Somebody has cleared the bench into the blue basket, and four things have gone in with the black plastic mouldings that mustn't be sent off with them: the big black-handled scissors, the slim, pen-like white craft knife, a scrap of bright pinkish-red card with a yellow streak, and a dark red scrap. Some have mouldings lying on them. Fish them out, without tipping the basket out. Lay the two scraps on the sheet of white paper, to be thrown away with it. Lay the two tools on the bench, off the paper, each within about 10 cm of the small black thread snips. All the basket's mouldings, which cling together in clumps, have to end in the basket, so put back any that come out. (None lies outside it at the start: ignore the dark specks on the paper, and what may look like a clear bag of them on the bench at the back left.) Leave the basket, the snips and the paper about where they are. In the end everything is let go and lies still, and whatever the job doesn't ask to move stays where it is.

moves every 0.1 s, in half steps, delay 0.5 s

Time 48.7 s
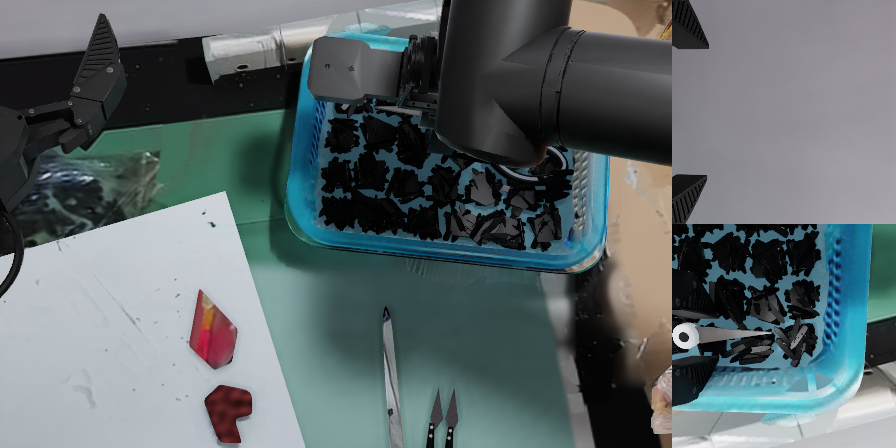C577 R527737334502599516512484598037e579627281 L445673338519525595598502480108e426705212

R506502504
R506502504
R506502504
R506502504
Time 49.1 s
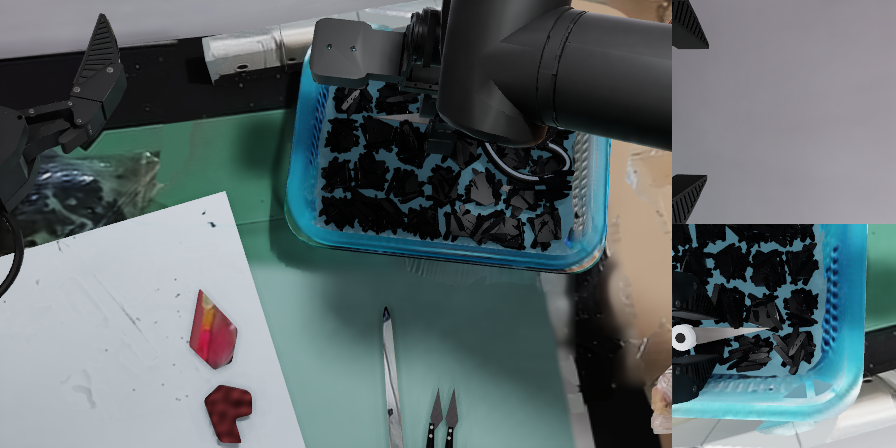C577 R527738333501600507512493599034e577626282 L445673338519525595598502480108e426705212

R506502504
R506502504
R506502504
R506502504
R506502504
R506502504
R506502504
R510500496498502500505
R513500487494504500505
R523502483492506500512
R529502483492508500510
R535502486494508498512
R532502490496508500507
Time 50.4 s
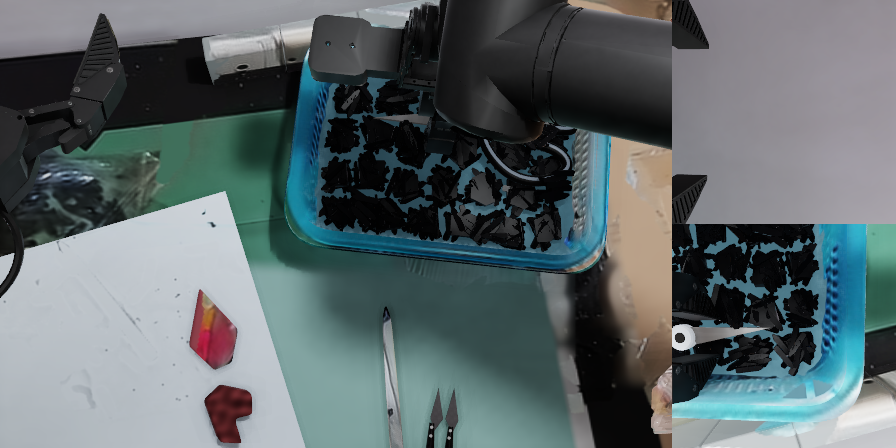C577 R527738333501600507512493599034e577626282 L445673338519525595598502480108e426705212

R524500495498506500506
R518500497
R510498499
R506498502
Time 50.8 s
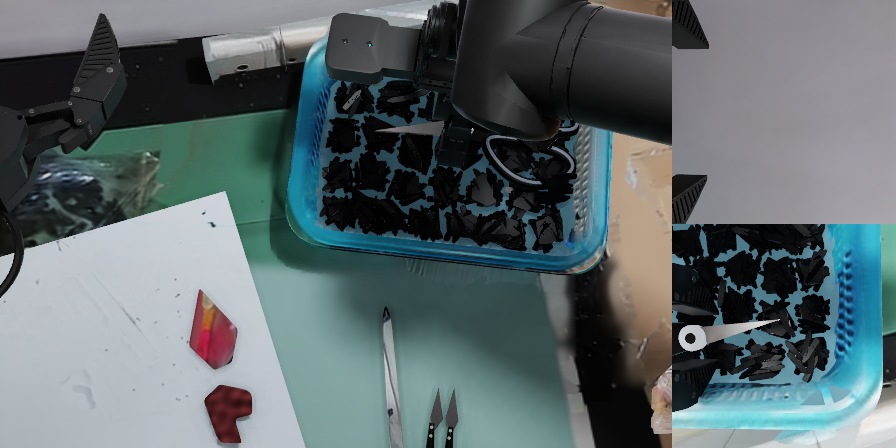C577 R531738330501600502516498599046e579626281 L445673338519525595598502480108e426705212

R504498502
R504498502
R502498502
R502498504
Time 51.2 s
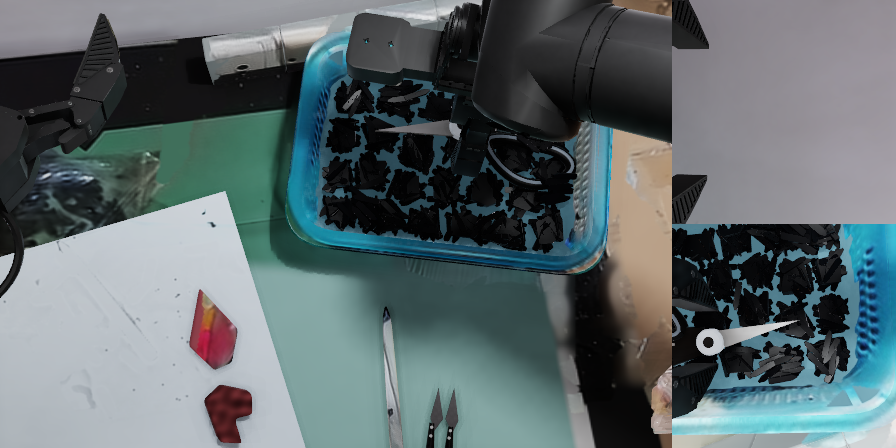C577 R535739328501600501518499598051e581626280 L445673338519525595598502480108e426705212

R502498504
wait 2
R502496502500502500492
R502494502500502500492
R500496502500500500460
R496498498498500502460
R496500494498500502464
R496502494498500500468
R496502494498500500468
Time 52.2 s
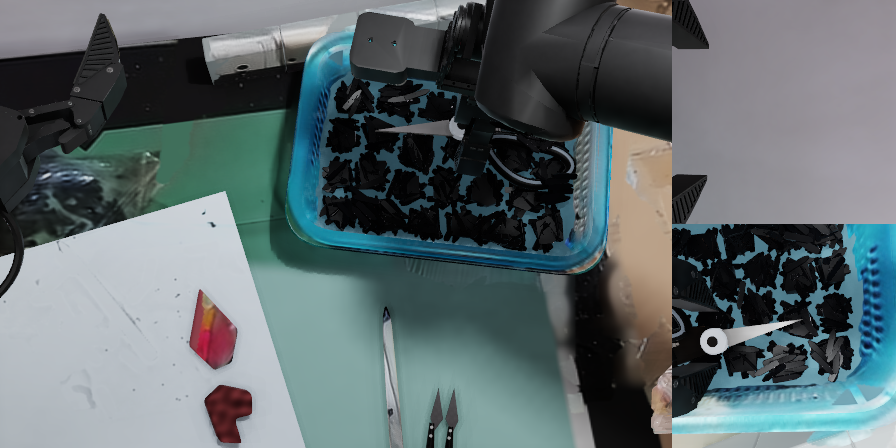C577 R536738329501600501519499598047e582626280 L445673338519525595598502480108e426705212

R496502494498500500468
R492488494506500500490
R486472495512500499490
R482470501524498497490
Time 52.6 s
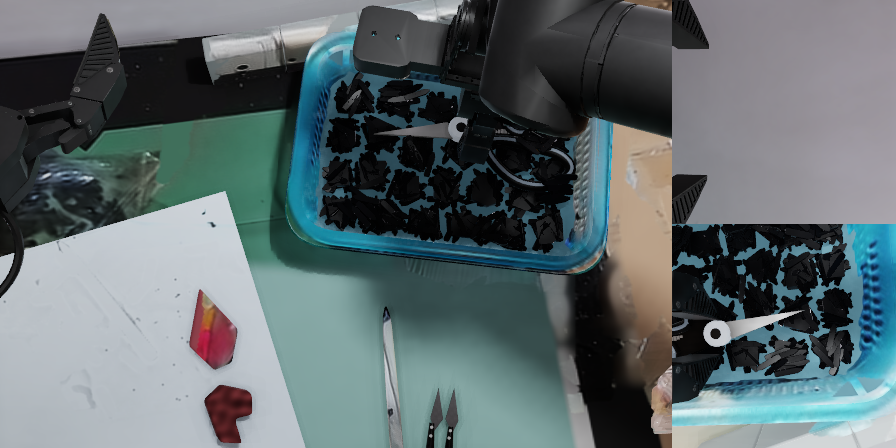C577 R536737330501600501519499598033e582625280 L445673338519525595598502480108e426705212

R484474509534498496490
R480480497534498496490
R482482497536500496490
R478484497536500496490
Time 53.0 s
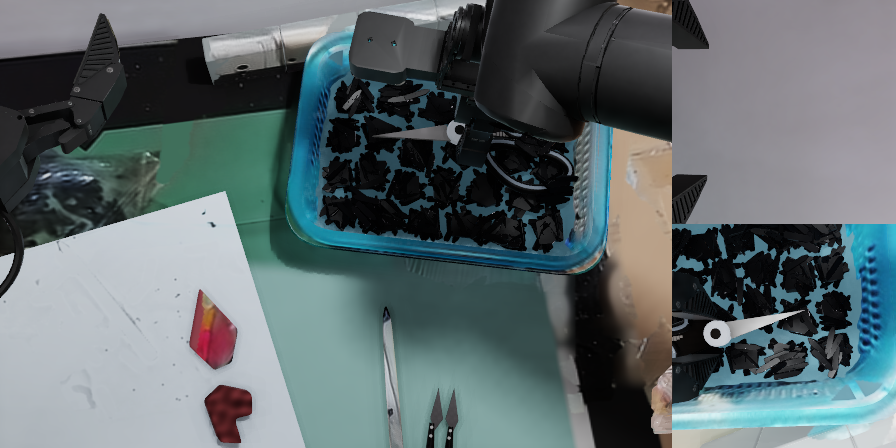C577 R535736328501600503519496598033e583625280 L445673338519525595598502480108e426705212

R482486495534500496490
R480486495534498496490
R482486497534498496490
R484490497528498497490
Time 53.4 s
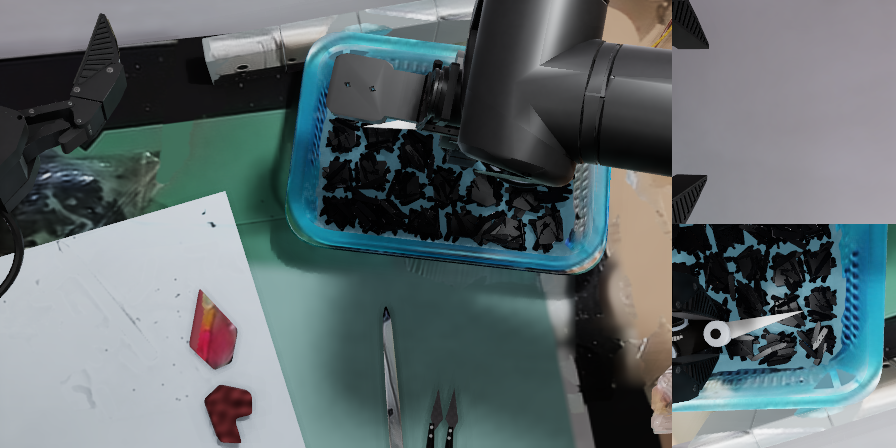C577 R531730330506595532518468593033e586628278 L445673338519525595598502480108e426705212

R484492495522498497490
R490496497512500499490e490500504
R494502496e494490504
R500496506
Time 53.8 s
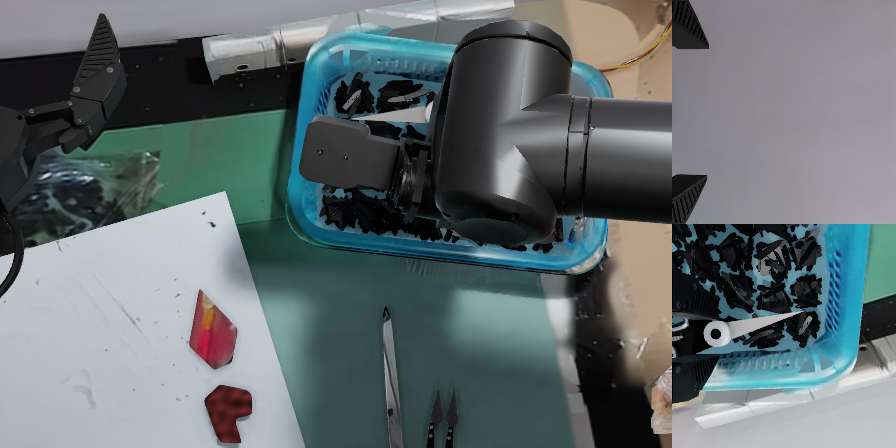C577 R529726331509582556517443581033e586635278 L445673338519525595598502480108e426705212

R498496504
R498498504
R500498504
hold
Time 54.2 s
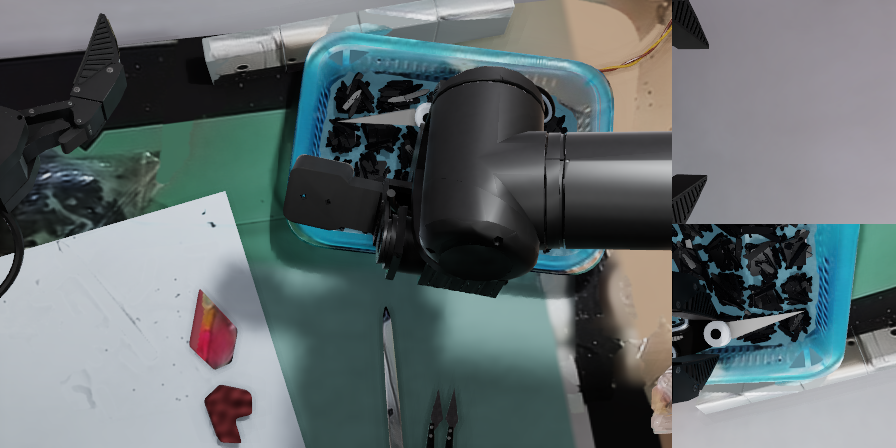C577 R527726330509577563516436575033e585639278 L445673338519525595598502480108e426705212

hold
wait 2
R498496500506498502490
R494490502514496505490
R496490498518496509490
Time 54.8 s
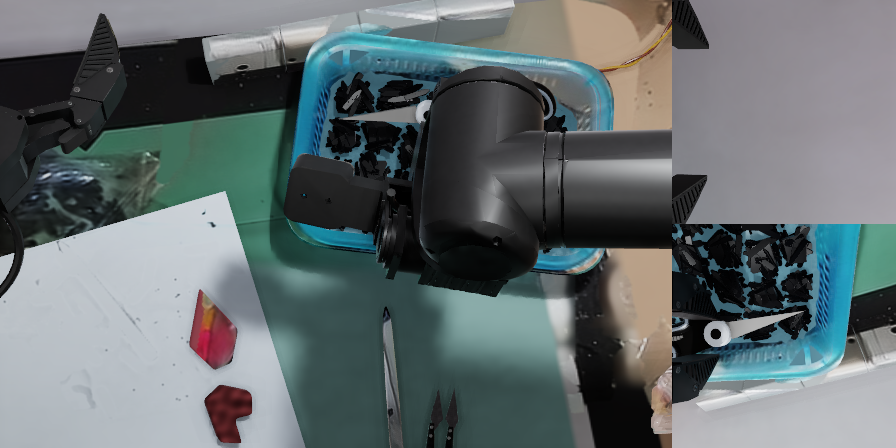C577 R527726330509576564516436575033e585638278 L445673338519525595598502480108e426705212

R498490498521496511490
R496490496523496511490
R496490496525496511490
R498494494518496509490
R500498494512496505490
R502500496506498502490
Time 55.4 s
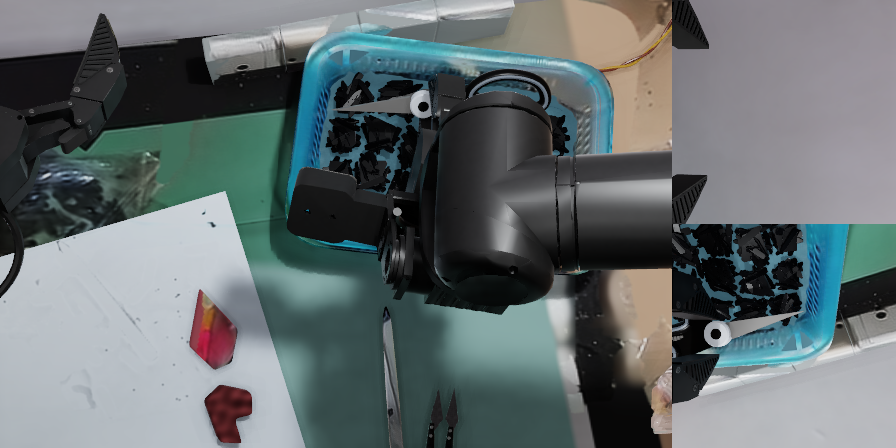C577 R525722332503567574518426565033e588640276 L445673338519525595598502480108e426705212

R504504496
R504502498
hold
hold
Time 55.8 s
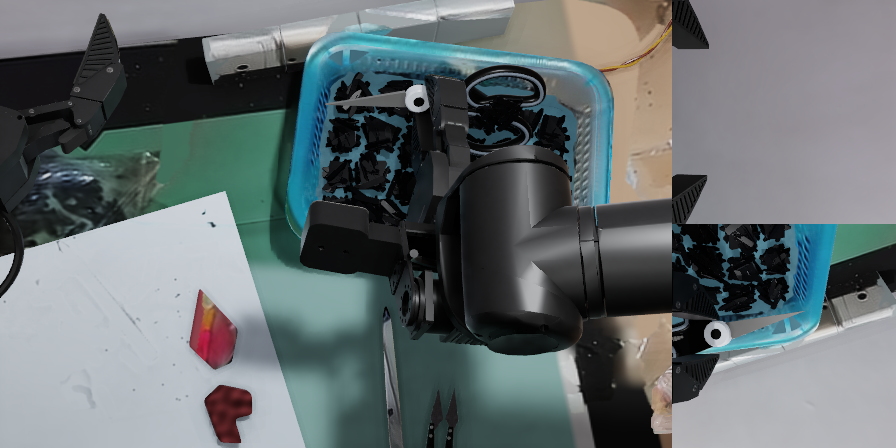C577 R523719332496555584521419554033e592643273 L445673338519525595598502480108e426705212

hold
hold
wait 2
R498490500503508514490
R496480502505516528490
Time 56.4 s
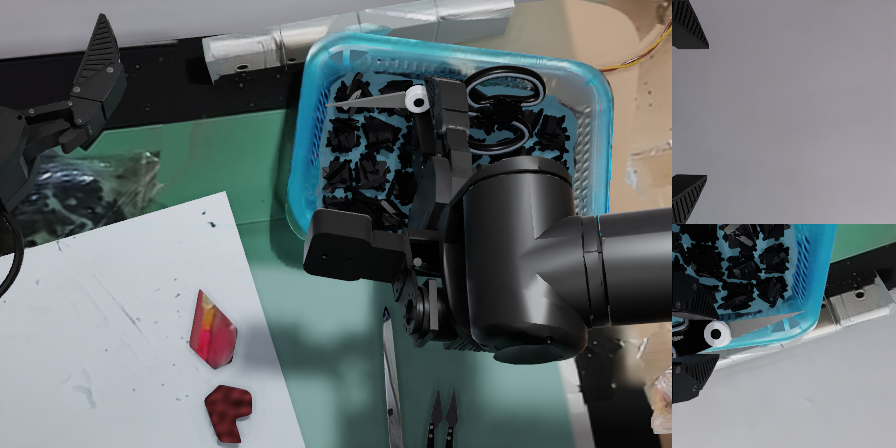C577 R524720332496554584521418554033e594644272 L445673338519525595598502480108e426705212

R494476502508526540490
R494474500508532548490
R494478498507532552490
R494476500509532552490e520554461
R494478500509532552490e510560459
R492486498509532552490
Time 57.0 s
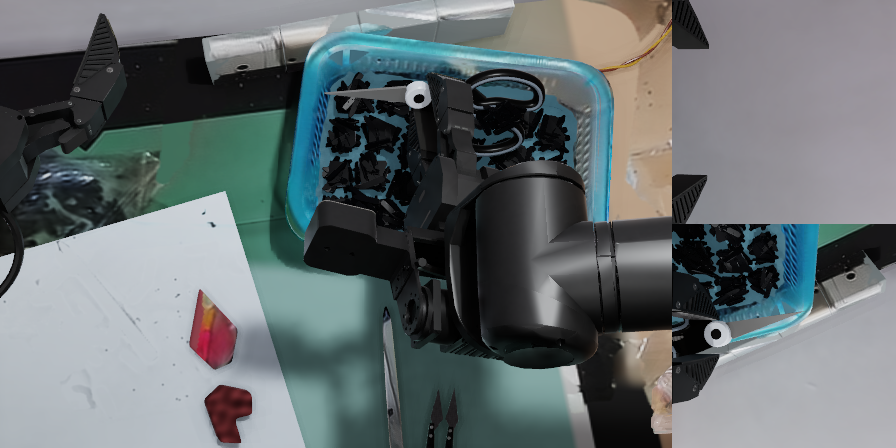C577 R523716332497550587541421547033e596648269 L445673338519525595598502480108e426705212

R494492500508532550490
R492496500509530552490
R492498498506524544490e486558465
R492502498504520534490e482556467
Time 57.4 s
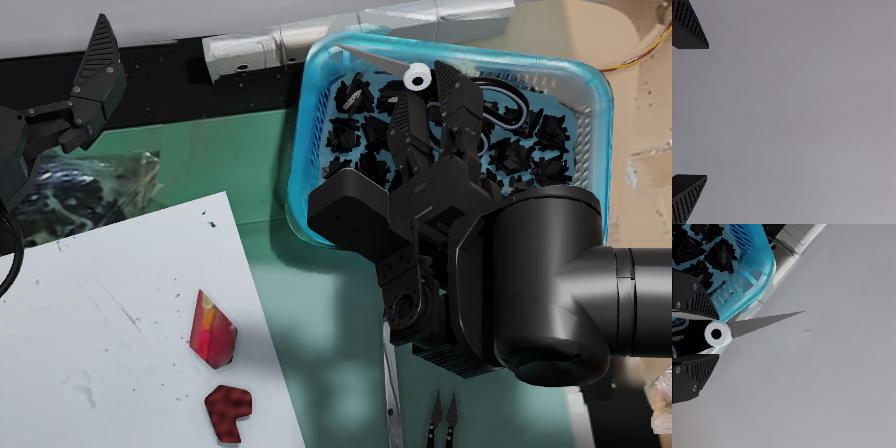C577 R522710333500543590576441528033e599657263 L445673338519525595598502480108e426705212

R494502498503512520490
R496502498500504506490
hold
R496496502
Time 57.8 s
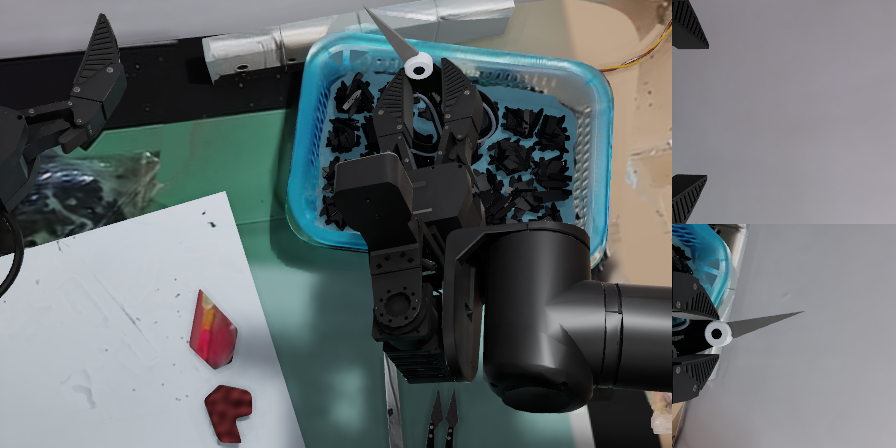C577 R521708333505538592595470507033e598666257 L445673338519525595598502480108e426705212

R496496502
R496496502
R498498502
hold
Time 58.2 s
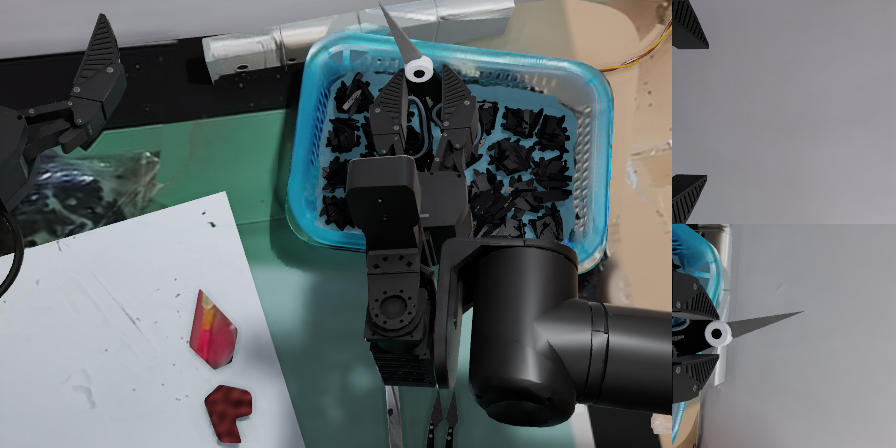C577 R521709333507538592598478501033e597672254 L445673338519525595598502480108e426705212

hold
R494482494488494499490
R491468486474490495490
R495454482468488494490
R497460476464486492490
R499468474461484490490
R501474472461484490490
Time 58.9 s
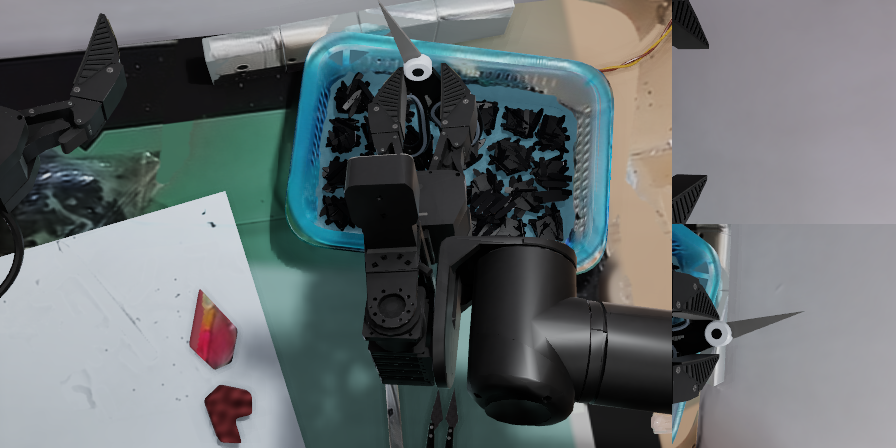C577 R520709331506543590597477504033e597670255 L445673338519525595598502480108e426705212

R503484472461486490490e498448530
R502490470461486490490
R500496466461486490490
R502500464461486490490
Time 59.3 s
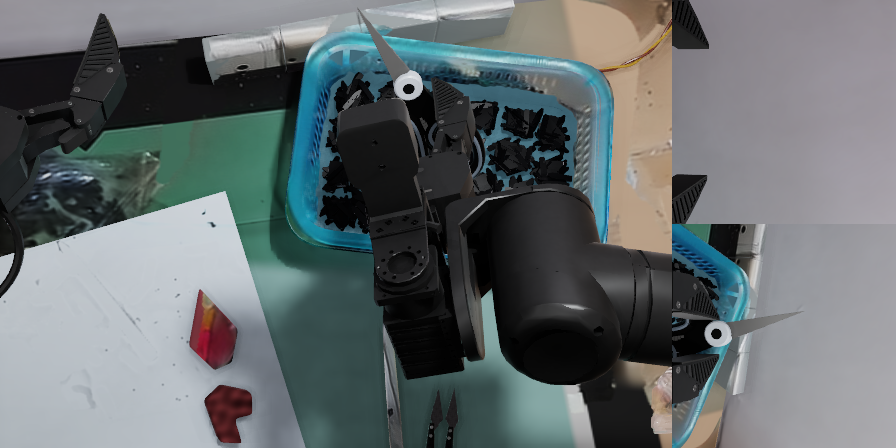C577 R518705325501564577595476519033e599662260 L445673338519525595598502480108e426705212

R502508462459484490490e486434531
R504514460457484490490e482430533
R510520459459486488490
R508528456459486488490
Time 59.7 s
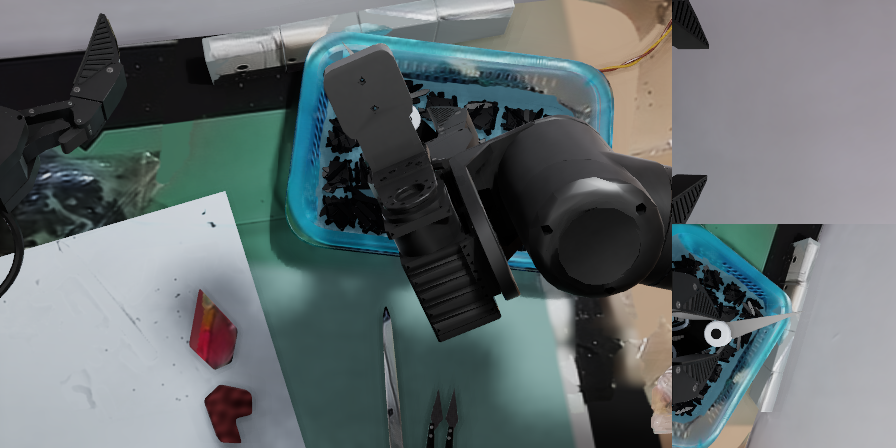C577 R518703316498587550589479540033e597650268 L445673338519525595598502480108e426705212

R508534456465488490490e469466522
R508534464474490491490e475464517
R511518483488494493490
R506506496
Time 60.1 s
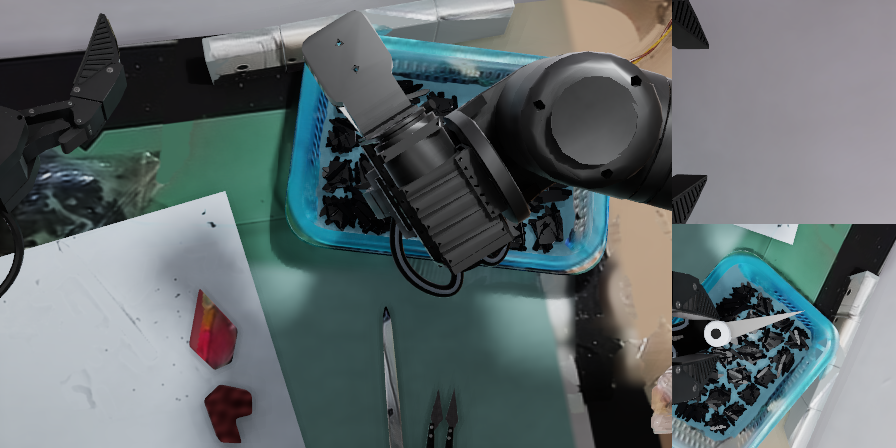C577 R518706306500598520582488556033e593640273 L445673338519525595598502480108e426705212

hold
hold
hold
hold
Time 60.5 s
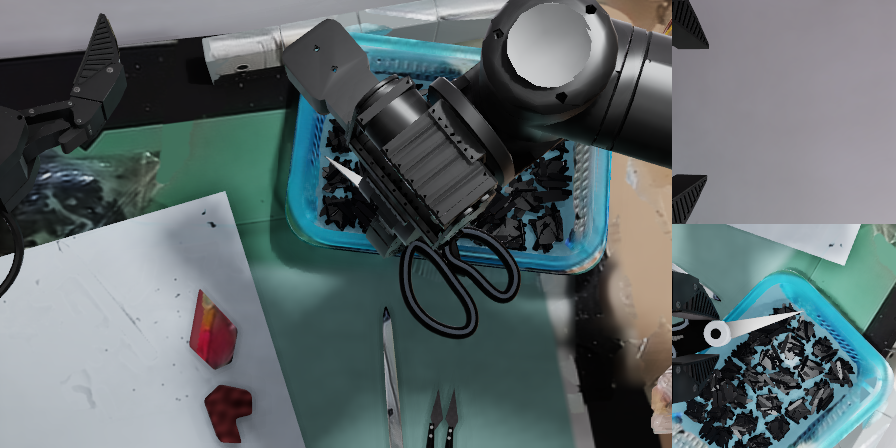C577 R519712299505600501577495563033e588635277 L445673338519525595598502480108e426705212

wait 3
Re500472502
Re496442504
R504498506e492426504
R504498504e488422503
R504500504e482416501
R504500504e478410499
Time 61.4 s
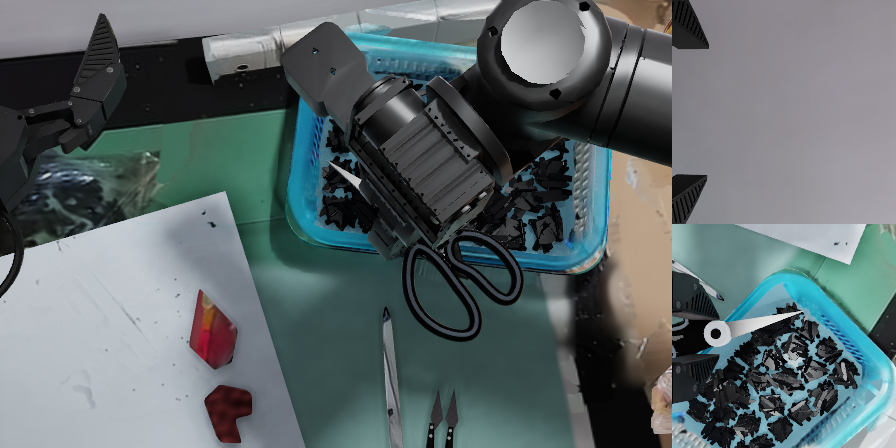C577 R519712298504600500578497563033e588632277 L445673338519525595598502480108e426705212

R506500506e474406495
R508500506e468404492
R508498506e463404488
R508498506e457408486
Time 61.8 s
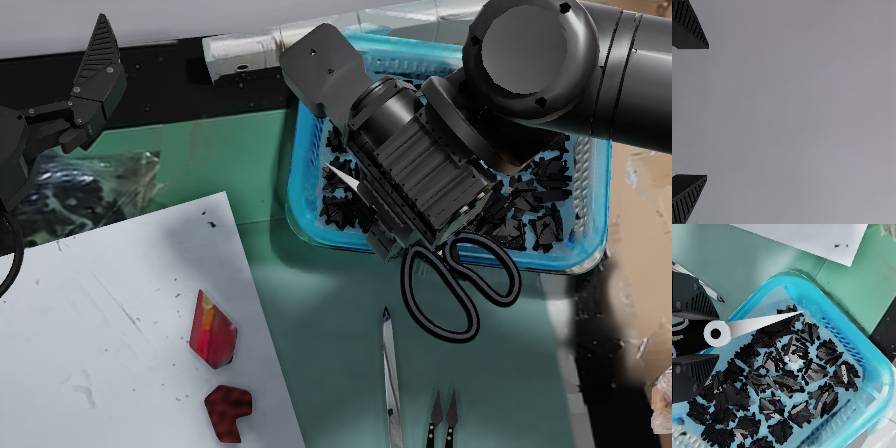C577 R518712298505600501577496564033e585621278 L445673338519525595598502480108e426705212

R508500508e453410482
R508500508e453420482
R508498508
R506498504
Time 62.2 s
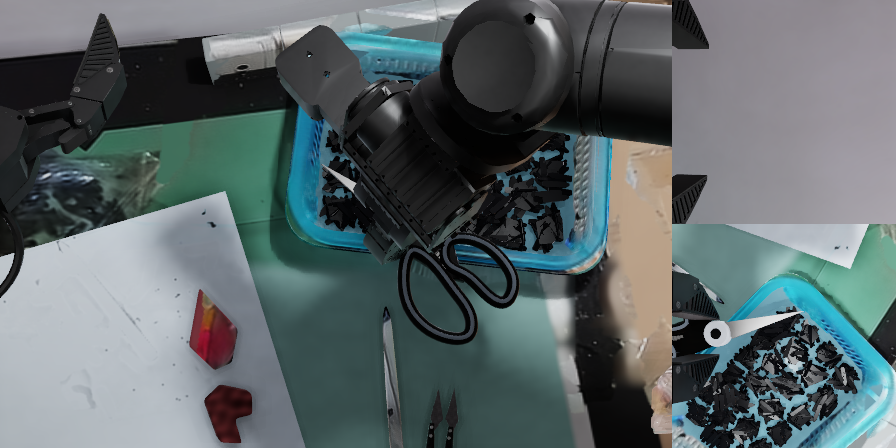C577 R518712298505600501577496564033e581610278 L445673338519525595598502480108e426705212

hold
hold
hold
hold
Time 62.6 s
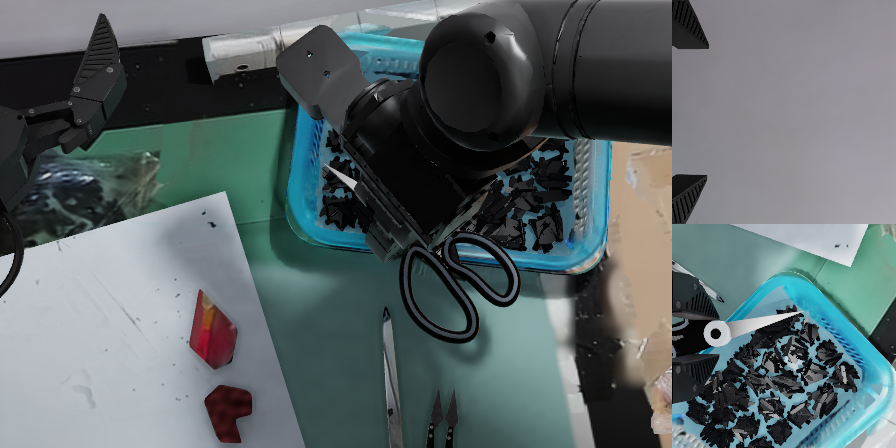C577 R519712299506600501577495564033e575598276 L445673338519525595598502480108e426705212

hold
hold
hold
hold
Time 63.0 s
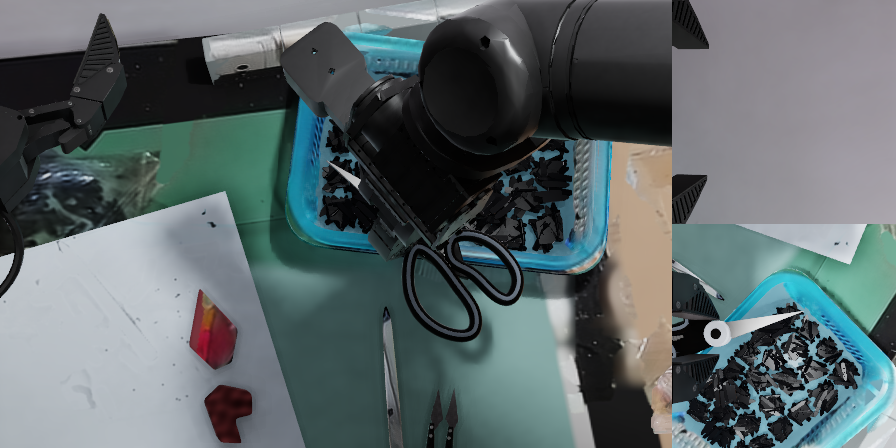C577 R519712299505600501577495563033e574595276 L445673338519525595598502480108e426705212

R520498469
R541496438500502500490
R562502413498506500490
R567506403498508502490
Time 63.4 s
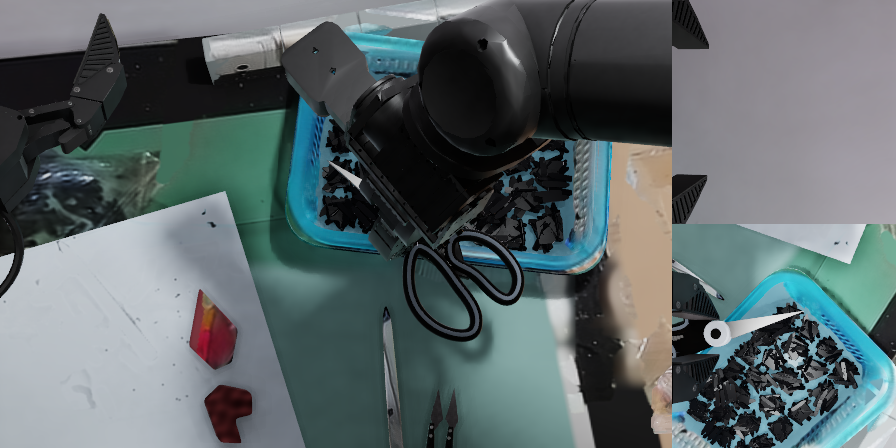C577 R519712299505600501577495563033e574594275 L445673338519525595598502480108e426705212

R568536409498508502490
R560562419498508500490
R541594442496506500490
R522614465
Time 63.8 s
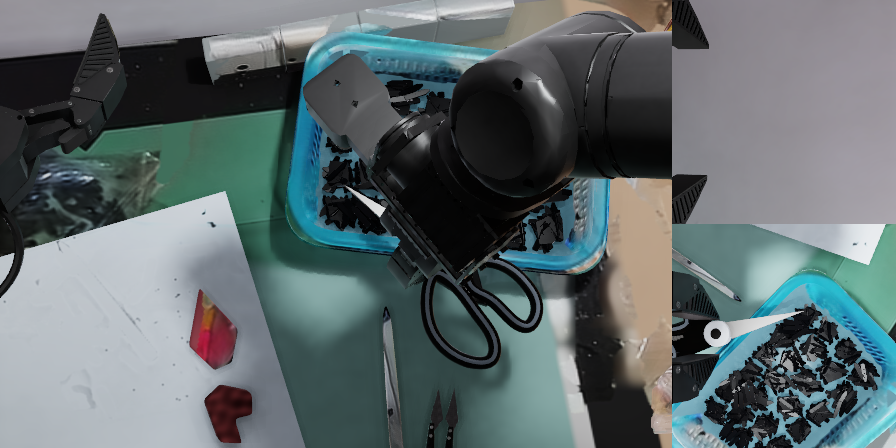C577 R526712289505600501578495562033e582594272 L445673338519525595598502480108e426705212

R511602479
R507580484
R502550492
R502530494
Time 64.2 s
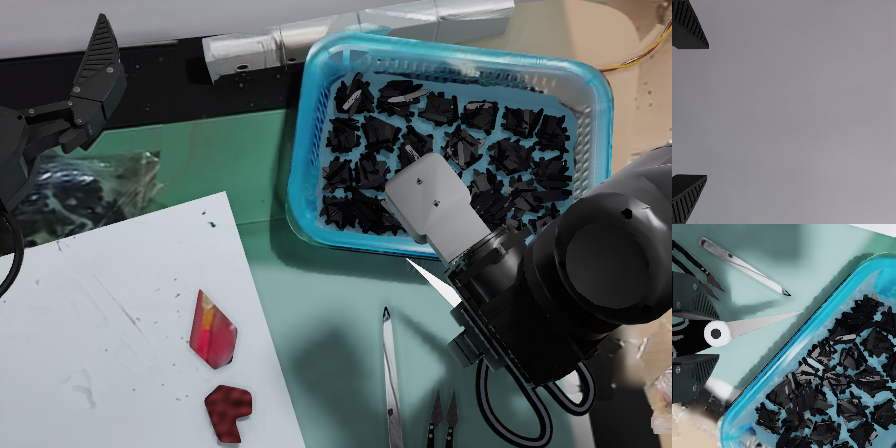C577 R537723275504600502581495558033e593600269 L445673338519525595598502480108e426705212

R500514498500502500516
R502508498500502498516
R502504498500500498514
R500502498500500500506
